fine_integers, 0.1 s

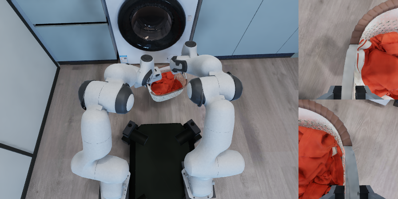R 677 -235 269, 2 0 -100, 34 -94 1, 14. L 577 33 266, 0 1 -100, 36 -93 -1, 15. Camera -114 19 1321, 48 1 -88, -3 -100 -2
67703,-23494,26926,30889,5434,244,1442,57675,3350,26596,-30787,-5675,-57,1483

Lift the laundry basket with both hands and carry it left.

67667,-23585,26116,30929,5529,12,839,57742,3326,25886,-30919,-5527,128,841
